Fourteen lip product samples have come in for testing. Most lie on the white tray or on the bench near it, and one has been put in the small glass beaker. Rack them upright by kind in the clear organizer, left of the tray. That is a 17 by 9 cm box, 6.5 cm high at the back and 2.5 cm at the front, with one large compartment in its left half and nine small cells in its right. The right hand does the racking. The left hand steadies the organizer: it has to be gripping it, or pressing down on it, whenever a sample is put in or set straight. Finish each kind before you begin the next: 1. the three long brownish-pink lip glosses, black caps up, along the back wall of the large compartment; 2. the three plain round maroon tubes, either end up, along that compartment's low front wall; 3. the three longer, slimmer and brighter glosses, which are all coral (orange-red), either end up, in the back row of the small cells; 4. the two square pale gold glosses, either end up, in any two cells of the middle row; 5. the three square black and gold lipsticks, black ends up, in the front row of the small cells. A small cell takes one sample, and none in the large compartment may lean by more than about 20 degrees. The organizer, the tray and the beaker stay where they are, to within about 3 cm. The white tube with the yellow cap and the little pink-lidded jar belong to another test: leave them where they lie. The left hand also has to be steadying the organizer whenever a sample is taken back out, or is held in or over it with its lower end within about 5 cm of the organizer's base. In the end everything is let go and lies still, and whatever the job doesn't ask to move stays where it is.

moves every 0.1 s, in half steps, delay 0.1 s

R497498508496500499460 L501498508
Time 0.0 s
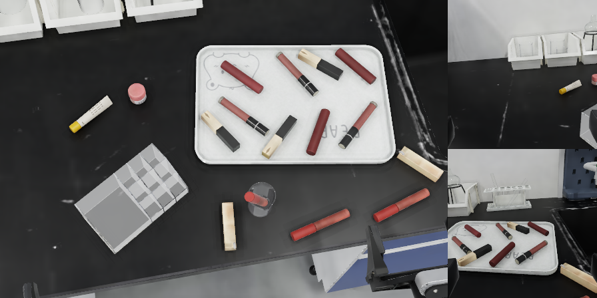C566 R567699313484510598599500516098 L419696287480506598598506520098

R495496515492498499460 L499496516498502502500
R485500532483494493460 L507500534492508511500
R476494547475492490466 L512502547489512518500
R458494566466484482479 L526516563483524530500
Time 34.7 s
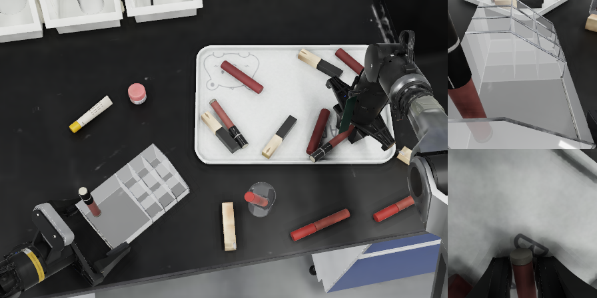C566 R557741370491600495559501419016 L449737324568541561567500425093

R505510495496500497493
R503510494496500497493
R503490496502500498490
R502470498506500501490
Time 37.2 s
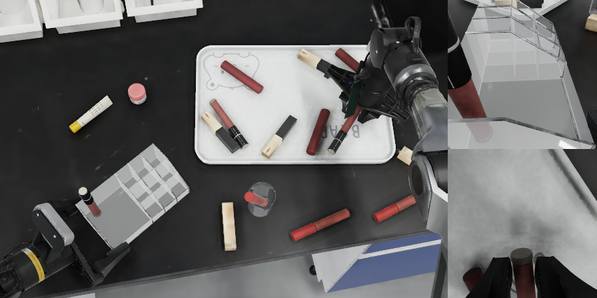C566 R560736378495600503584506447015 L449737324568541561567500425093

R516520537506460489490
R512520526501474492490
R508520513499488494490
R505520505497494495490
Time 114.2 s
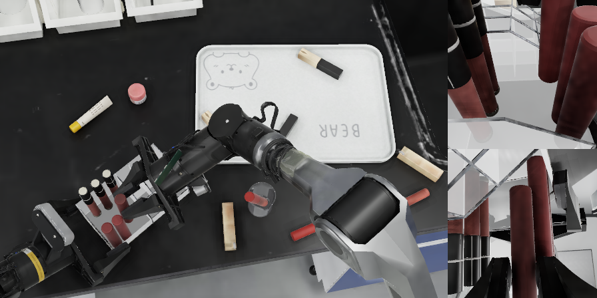C566 R458718325421548462543501410017 L449737324568541561566500425093

R506542489
R504536490
R503524492
R503516494
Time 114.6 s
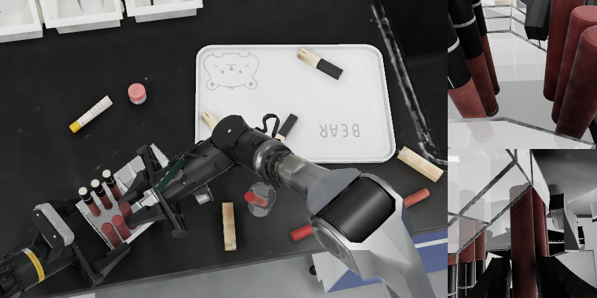C566 R459723324420548463542501409017 L449737324568541561566500425093

R505510495
R505508493
R505508493
R505508493
R503506494
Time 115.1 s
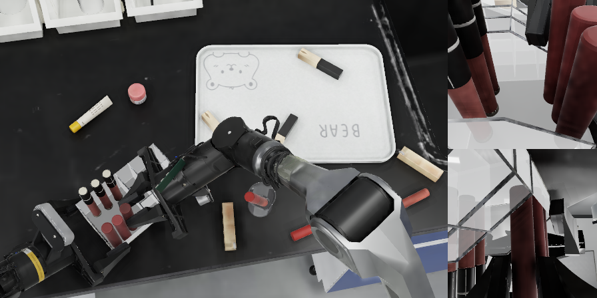C566 R459724324420548463542501409017 L449737324568541561566500425093

R503504496
hold
hold
hold
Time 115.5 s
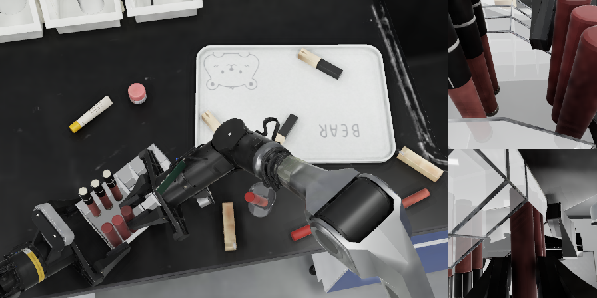C566 R459725323421549463542500409017 L449737324568541561566500425093

hold
hold
R500498500500500500514
R500498500500500500506
hold
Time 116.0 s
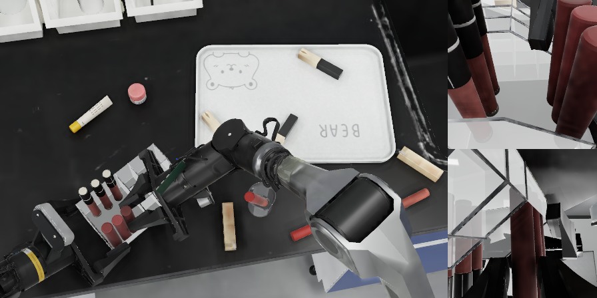C566 R459725323421549463542500409022 L449737324568541561566500425093

hold
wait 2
R508486503
R515474507
R523458510
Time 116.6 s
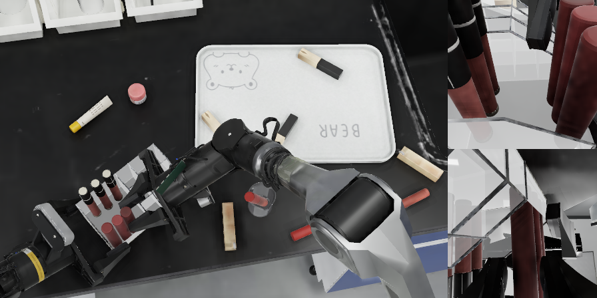C566 R459725323421549463542501409022 L449737324568541561566500425093

R530448515
R532448514498502500500
R530450513500504500500
R529454511502506498500
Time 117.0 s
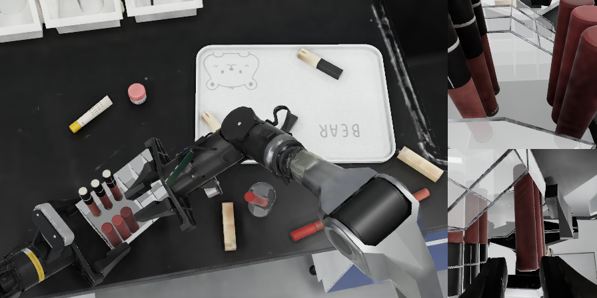C566 R463717326421549465542502409022 L449737324568541561566500425093

R527456511502506498500
R527458511505506497510
R527460511505506497510
R529460511507508497506
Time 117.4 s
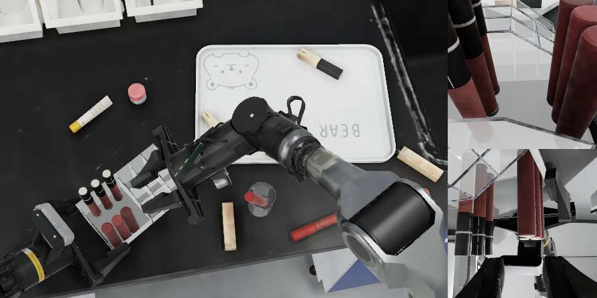C566 R466710327420551469539505408029 L449737324568541561566500425093

R530458513509510497500
R540444517515514496500
R547434520521516497500
R566418527531524495500
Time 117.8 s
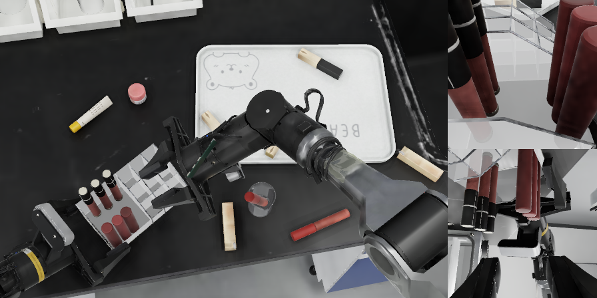C566 R472701327420554474537511408032 L449737324568541561566500425093

R580410534537532494500
R588424533538536492500
R590444533534536490500
R586478533526534488500
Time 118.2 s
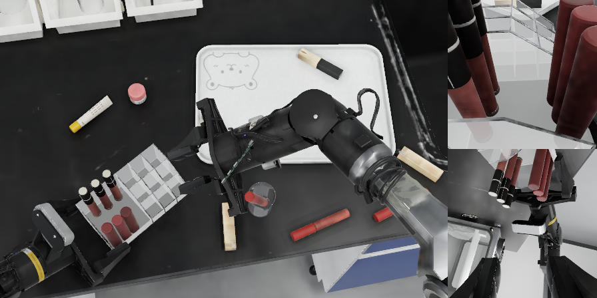C566 R485684327420559494528528408032 L449737324568541561566500425093

R581502534520534487500
R580532534514534486500
R578552533509532483500
R578584531501532480500
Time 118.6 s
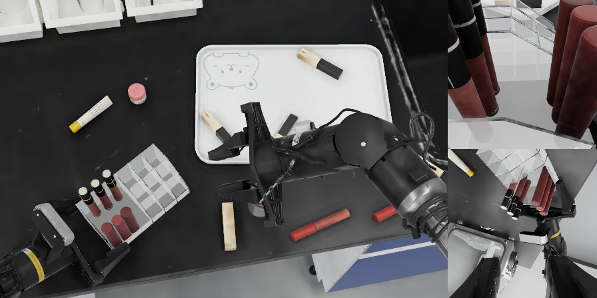C566 R498683325424564509520536409032 L449737324568541561566500425093

R576608531494530477500
R564620531488528478500
R552620531485524479500
R531600532490518484500
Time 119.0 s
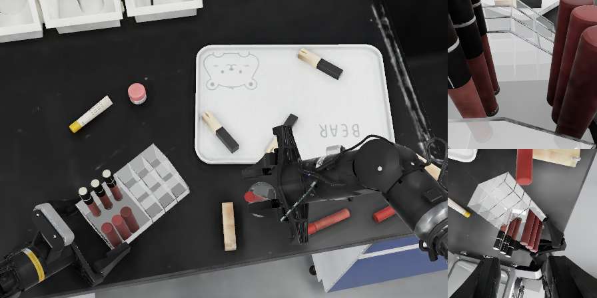C566 R509696324432573512514528405032 L449737324568541561566500425093

R519584534494514487500
R510562536497510491500
R506544536499510494500
R505534533501508494500
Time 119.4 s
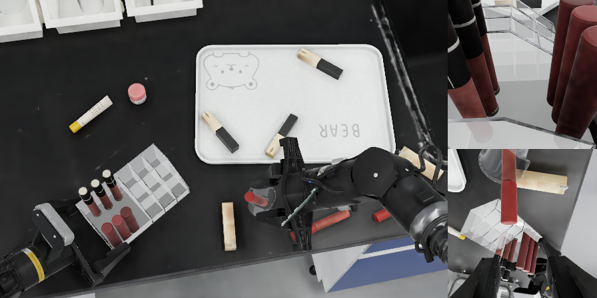C566 R512705324436576511512524404032 L449737324568541561566500425093

R507530532501508494500
R505530531501508494500
R505530531499508494500
R506524525501508496500
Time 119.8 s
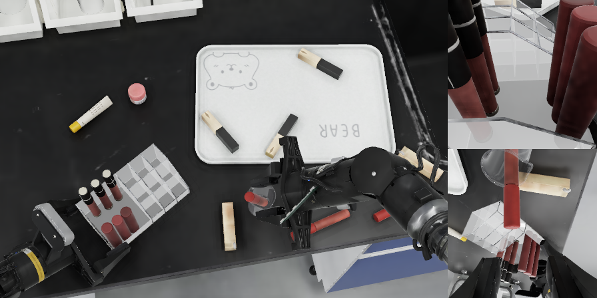C566 R512706325436576512511524404032 L449737324568541561566500425093

R503514517
R503504509
hold
hold
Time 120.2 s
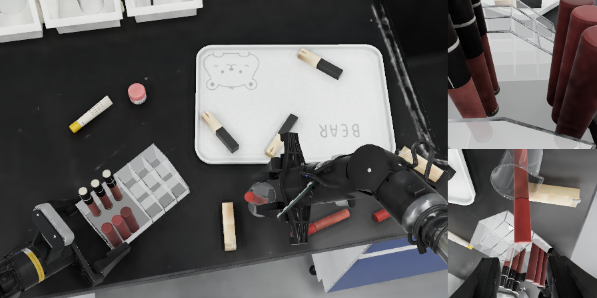C566 R513709328438577514509525403032 L449737324568541561566500425093

hold
R491514503
R484526510500502500500
R480542511
R478550509500504500500
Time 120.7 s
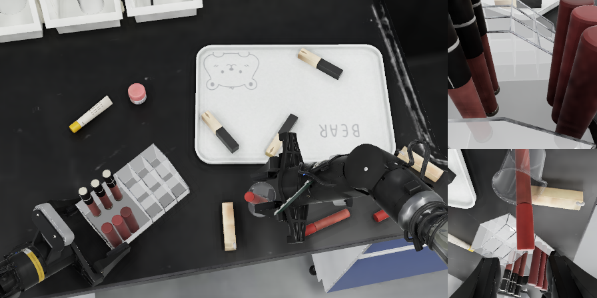C566 R512711329438577515507524403032 L449737324568541561566500425093

R483544503
R488536500
R492518499
R493506495
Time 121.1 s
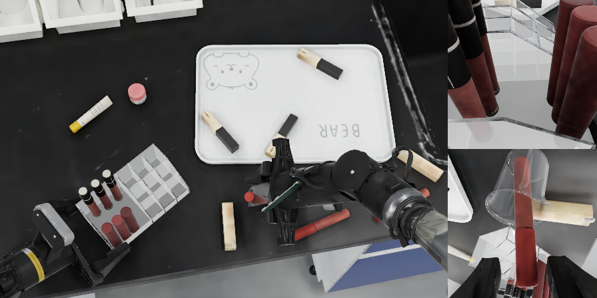C566 R510719331438577516505524403032 L449737324568541561566500425093

R495500493
R495498491
R495498491500496500476
R495498491500496500476
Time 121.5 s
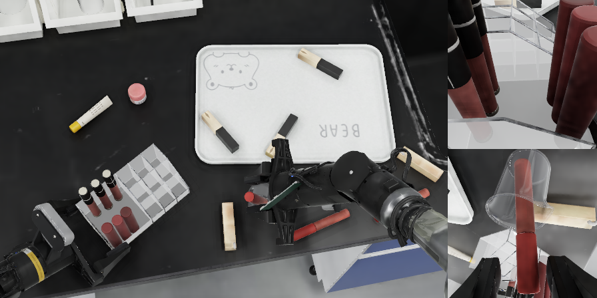C566 R510719331438577517504524403026 L449737324568541561566500425093

R495498493500496500488
R497498495500496500494
R498498498500498500494
R498498498500498500494
R497486495
R495474495
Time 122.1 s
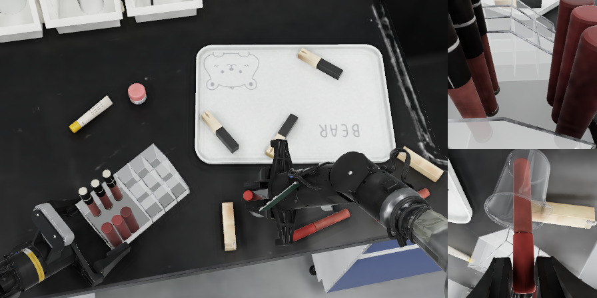C566 R509719331438577516505525403015 L449737324568541561566500425093

R496474497
R496476499
R498482502
R498484502
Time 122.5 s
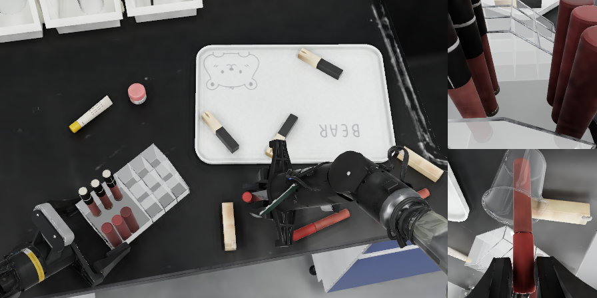C566 R509718330439578515506523403015 L449737324568541561566500425093

R497484504
R497488504
R500492502
R500496502
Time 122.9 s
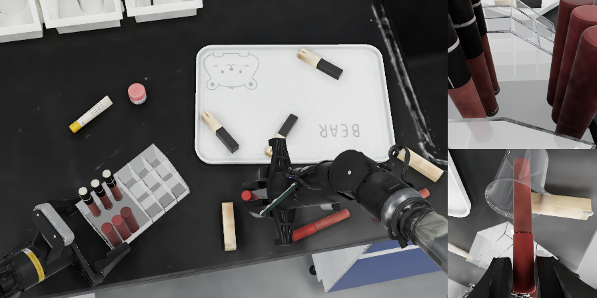C566 R509717330438577515506524403015 L449737324568541561566500425093

hold
hold
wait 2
R498482500
R496464497
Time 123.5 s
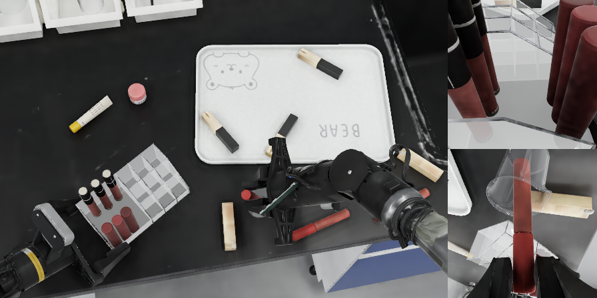C566 R508716330438577515506524403015 L449737324568541561566500425093

R492440497
R489428494502500500490
R487426492
R487432492502502500490
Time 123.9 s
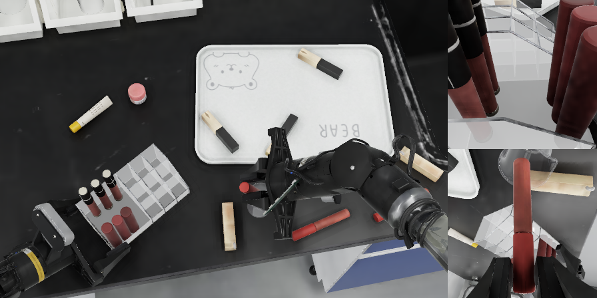C566 R507706330438577516506525403015 L449737324568541561566500425093

R476446496499502504490
R465456504497502506490
R435466513490498511490
R411474522485498516490
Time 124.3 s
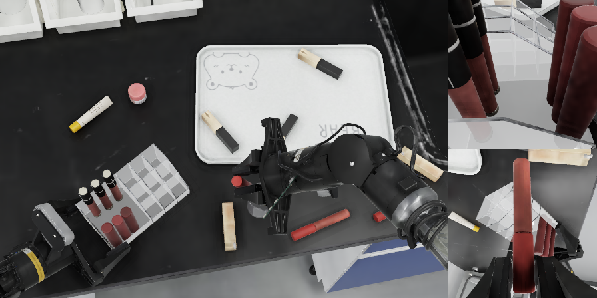C566 R503696329436576515506524403015 L449737324568541561566500425093

R381488533480496521490
R360492537475496526490
R349492540477498531490
R347488539476498533490
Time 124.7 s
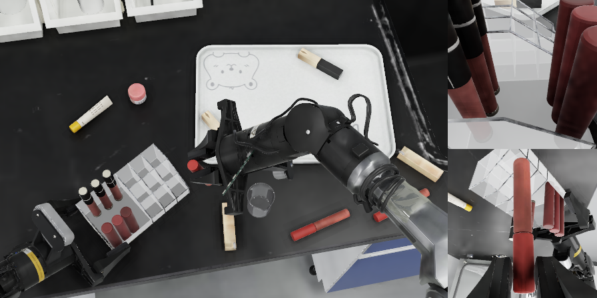C566 R485695334429571505508515401015 L449737324568541561566500425093

R364484534483498532490
R380480528487498530490
R412476518492500525490
R435472511496500522490
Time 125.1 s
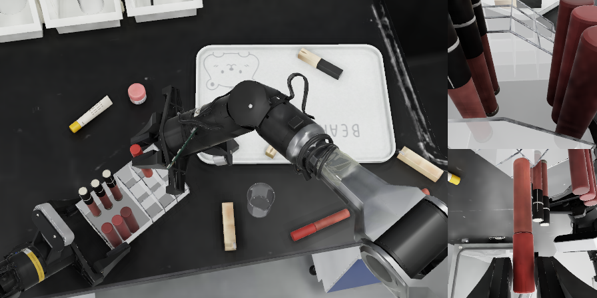C566 R464697340421561497509506401015 L449737324568541561566500425093

R463470506497502516490
R479468503500502512490
R490466500500502510490
R492466499500502510490
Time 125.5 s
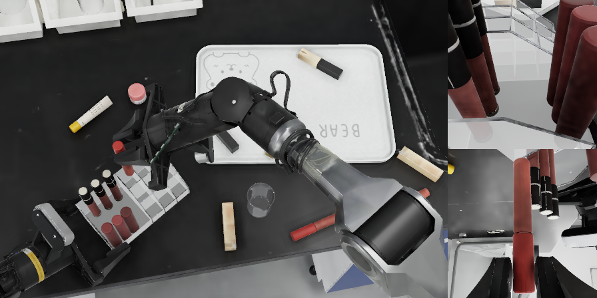C566 R458697342419558495509505401015 L449737324568541561566500425093

R492468497500502510490
R492468499501504508490
R494472499503502509490
R496476497503502507490
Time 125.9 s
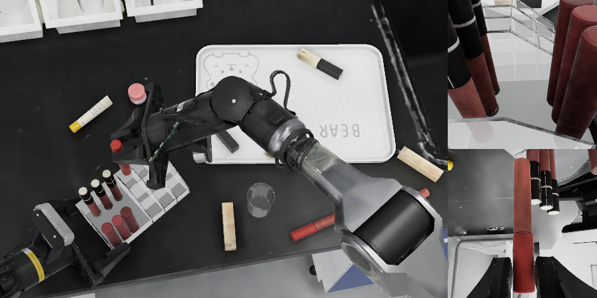C566 R458696342418557495509504400015 L449737324568541561566500425093

R498480498
R500486500
hold
R502504502
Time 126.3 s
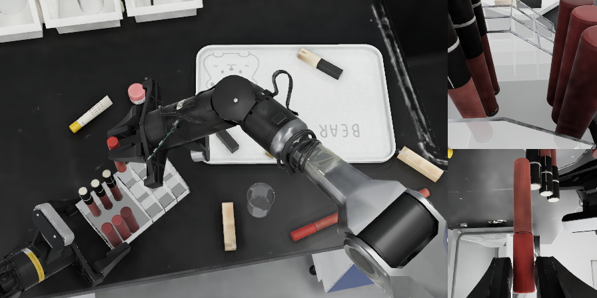C566 R457693341416554496508505400015 L449737324568541561566500425093

R500506500
R500506500
hold
hold
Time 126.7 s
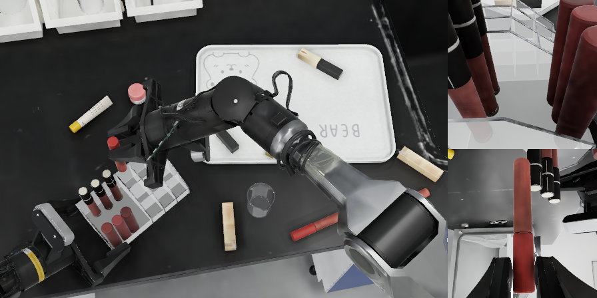C566 R457693341416554497508506400015 L449737324568541561566500425093

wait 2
R501518504497500495490
R502536511493500493490
R500552512491500492490
R496562512489500490490
R498560510491500492490
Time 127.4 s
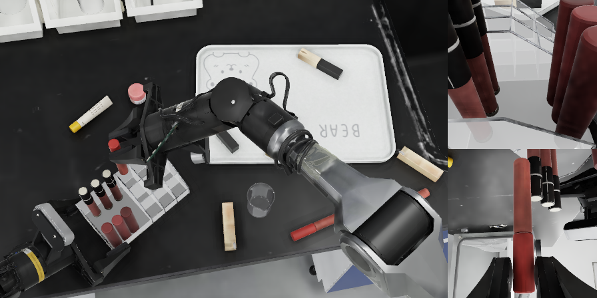C566 R457697342417556495508503400015 L449737324568541561566500425093

R501554508493500495490
R501552504
R502554502498500500490
R504558503
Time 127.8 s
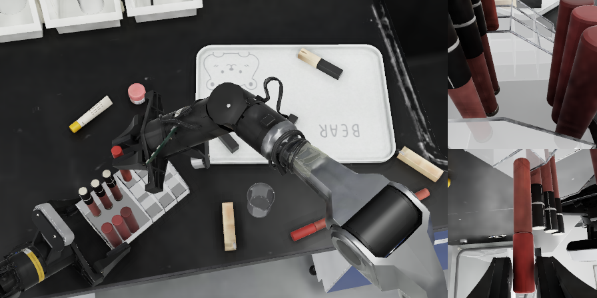C566 R457705342418558494508501400015 L449737324568541561566500425093

R502558500500500500490
R500556498502498500490
R501556496
R499546494
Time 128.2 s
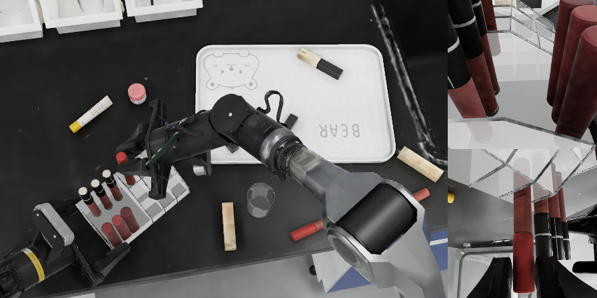C566 R457712343418557497506503400015 L449737324568541561566500425093

R500536490500496500490
R500524490
R500516490
R500512490
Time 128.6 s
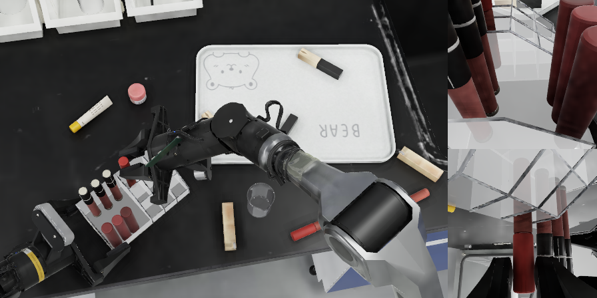C566 R457717343417556498506505400015 L449737324568541561566500425093

R500510490496496497490
R500510490496496497490
R502510490496496497490
R502508490
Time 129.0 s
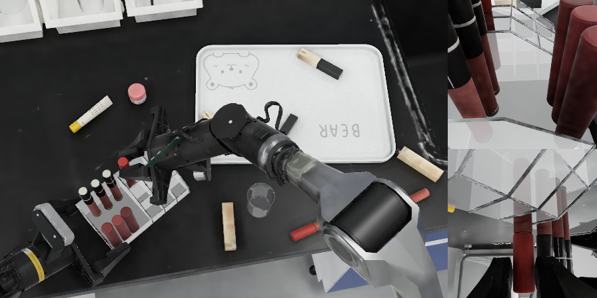C566 R457717343417556498506505400015 L449737324568541561566500425093

R501504492
R501502492
R501502494
hold
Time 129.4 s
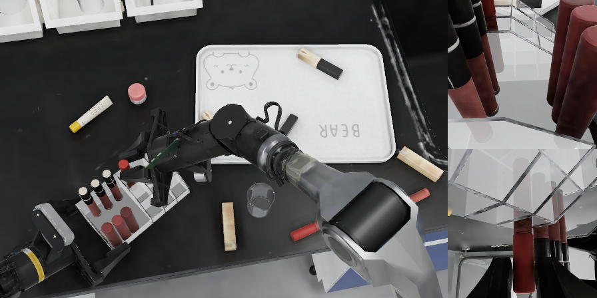C566 R457718343418557497507504400015 L449737324568541561566500425093

hold
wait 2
R500500500500500500514
R500498500500500500511
R500498500500500502507
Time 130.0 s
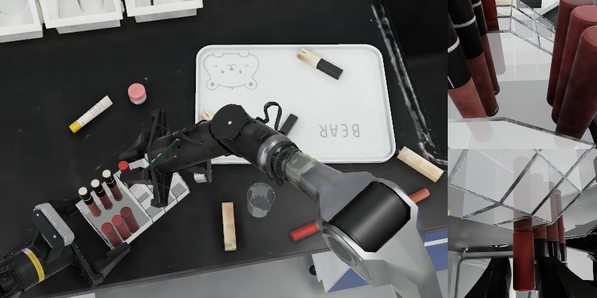C566 R457718342418557496507503400021 L449737324568541561566500425093

hold
hold
hold
R508484503
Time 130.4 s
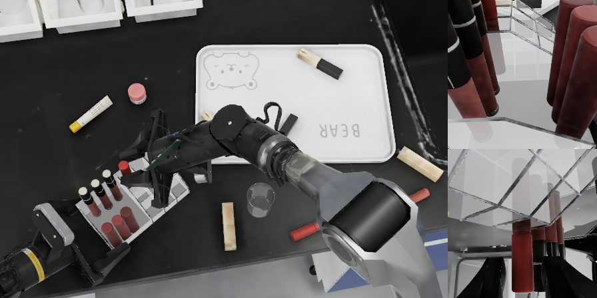C566 R457718342418557496507503400025 L449737324568541561566500425093

R516474503500500498500
R526460504
R533448508
R549456508505500497500
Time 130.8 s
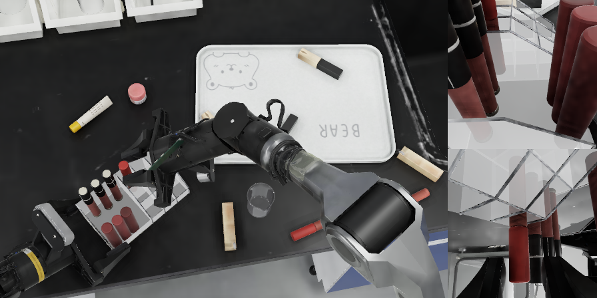C566 R459715341419558495508502400025 L449737324568541561566500425093

R564470505507498493500
R593490499513494486500
R616502497517490481500
R639516493522484475508
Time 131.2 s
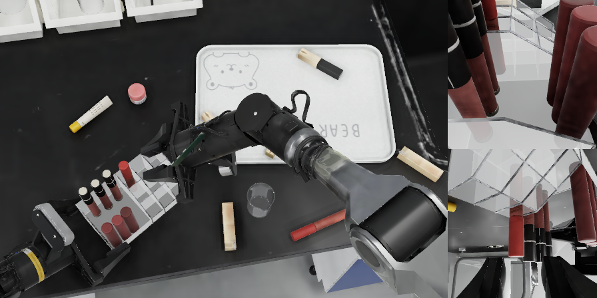C566 R470711341421561494511505401025 L449737324568541561566500425093

R652524491523482473508
R658534488521480473505
R660538486519480473500
R661544484517480472500
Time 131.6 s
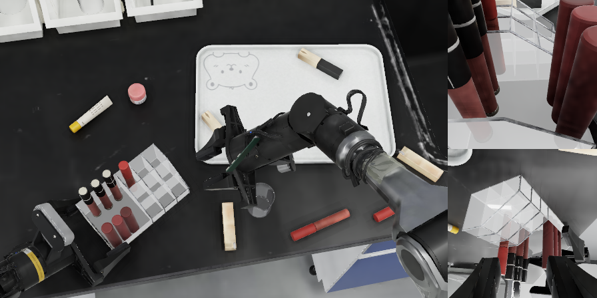C566 R494713338430571494522514403032 L449737324568541561566500425093

R659548482513482472500
R658552478509482473500
R660556476506484475500
R659560474502486476500
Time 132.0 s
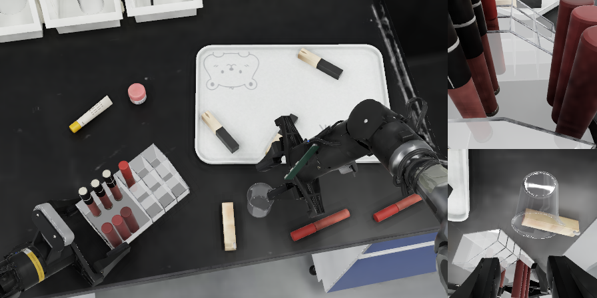C566 R519717335440580494533518407033 L449737324568541561566500425093

R657562472500486478500
R635564472495488481500
R614564473492490485500
R579560475491492490500
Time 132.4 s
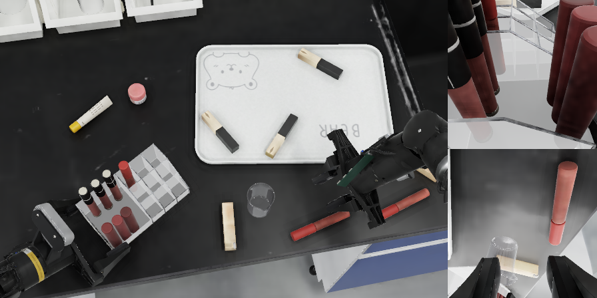C566 R542724333448585494539518410033 L449737324568541561566500425093

R552558478489492492500
R529548483489494494500
R518540487488496496500
R514534488490498496500
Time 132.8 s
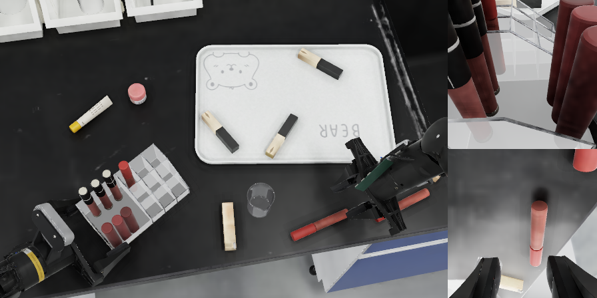C566 R549727331450586493542517411033 L449737324568541561566500425093

R512532488490498496500
R510532488490498496500
R510530489490498496500
R510526491492498497500
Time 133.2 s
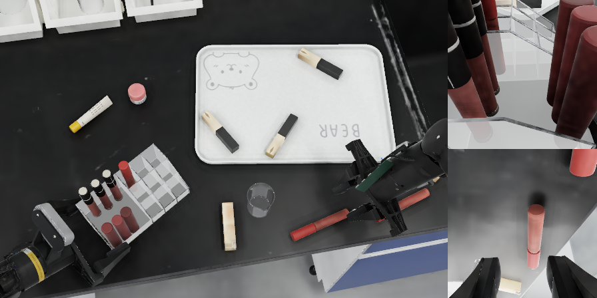C566 R550729330450586491542515411033 L449737324568541561566500425093

R507516495
R505508497
hold
hold
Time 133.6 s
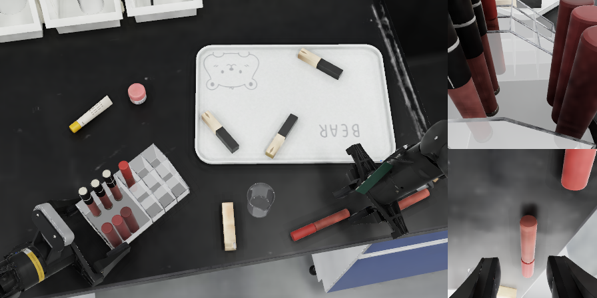C566 R551731330451587489543513411033 L449737324568541561566500425093

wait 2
R500514500494500499500
R502528500488500500500
R502540500484500501500
R501546504482502501500
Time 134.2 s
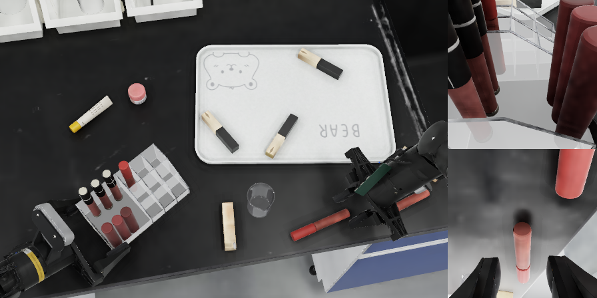C566 R551735329451586484543508410033 L449737324568541561566500425093

R503542509486500498500
R507536509490500496500
R505518509
R503510507
